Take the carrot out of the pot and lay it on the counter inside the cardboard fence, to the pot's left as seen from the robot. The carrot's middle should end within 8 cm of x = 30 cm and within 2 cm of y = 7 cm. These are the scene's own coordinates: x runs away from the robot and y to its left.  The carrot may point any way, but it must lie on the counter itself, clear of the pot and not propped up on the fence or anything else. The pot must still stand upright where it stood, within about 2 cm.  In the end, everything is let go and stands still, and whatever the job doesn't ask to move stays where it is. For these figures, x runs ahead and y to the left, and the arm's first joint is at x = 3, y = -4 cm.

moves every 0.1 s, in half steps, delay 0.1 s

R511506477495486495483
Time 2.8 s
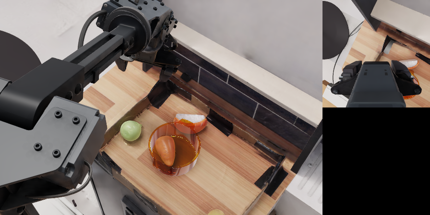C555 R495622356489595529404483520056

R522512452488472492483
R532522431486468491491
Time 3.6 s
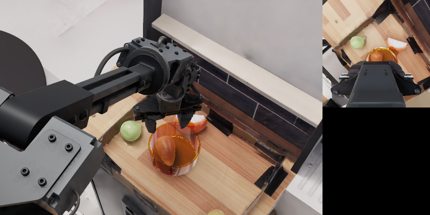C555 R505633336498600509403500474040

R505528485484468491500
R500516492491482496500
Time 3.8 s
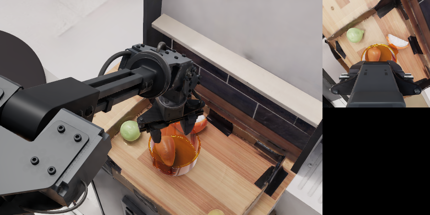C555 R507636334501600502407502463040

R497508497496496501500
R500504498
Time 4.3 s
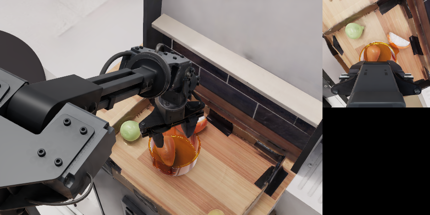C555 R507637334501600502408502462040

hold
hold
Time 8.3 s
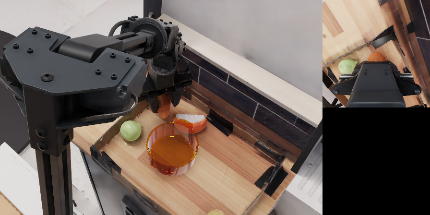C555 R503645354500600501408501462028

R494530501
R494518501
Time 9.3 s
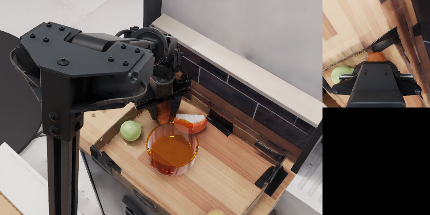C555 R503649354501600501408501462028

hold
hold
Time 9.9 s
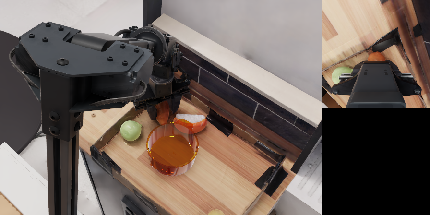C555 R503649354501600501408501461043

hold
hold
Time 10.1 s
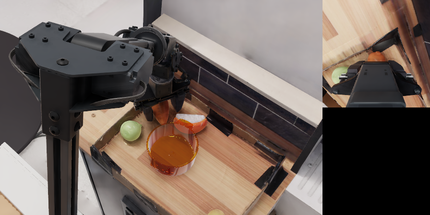C555 R503649354501600501408501461044

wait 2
R501488504
R502476508
R504456507
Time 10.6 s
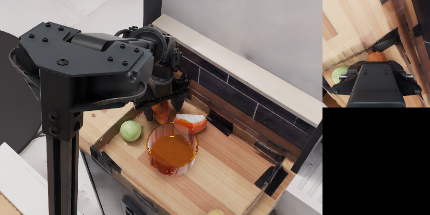C555 R503649354500600500408500461044

R501438506
R504426507
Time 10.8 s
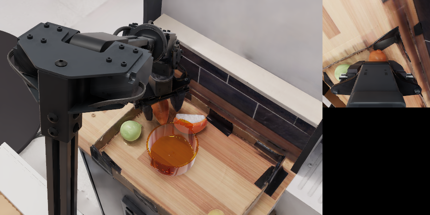C555 R503645354500600498408499461044

R504420507
R503450505
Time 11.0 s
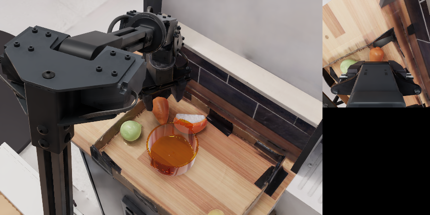C555 R503638354500600498408499461044

R501478506
R500492500
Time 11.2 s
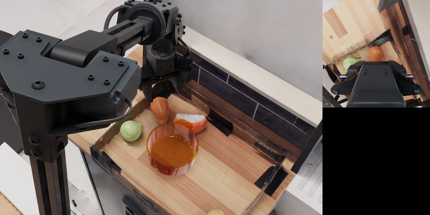C555 R503636355500600500408500461044

R500492500
R500494500
R500492500
R500494502
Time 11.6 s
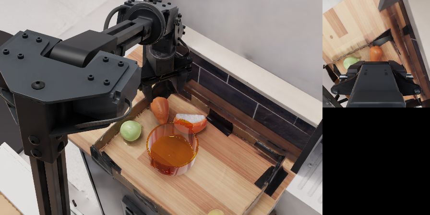C555 R503636355500600500408500461044

R500496502
R500496502
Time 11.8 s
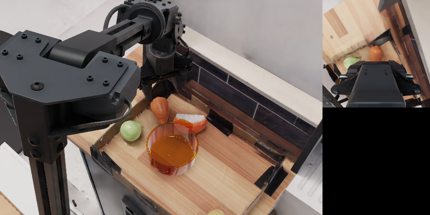C555 R503635355500600500408500461044

hold
hold
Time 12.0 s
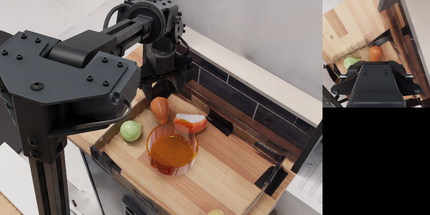C555 R503635355500600500408500461044

hold
hold
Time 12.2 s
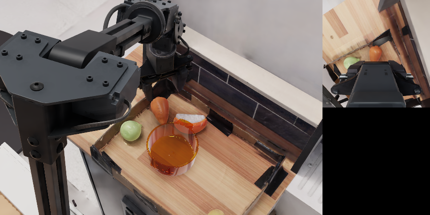C555 R503635355500600500408500461044

hold
hold
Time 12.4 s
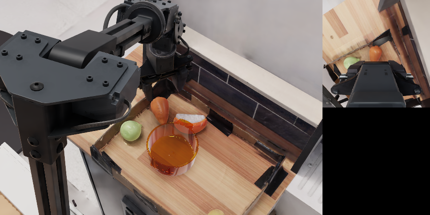C555 R503635355500600500408500461044

hold
hold
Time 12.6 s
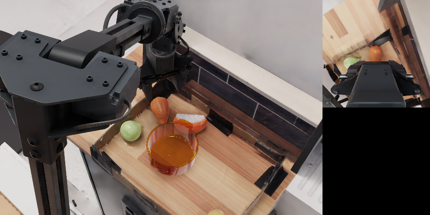C555 R503635355500600500408500461044

hold
hold
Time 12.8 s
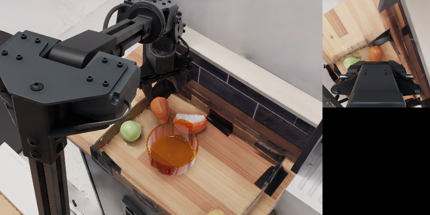C555 R503635355500600500408500461044

hold
hold
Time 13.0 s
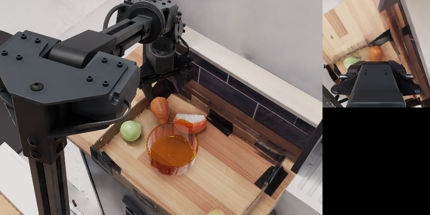C555 R503635355500600500408500461044

done
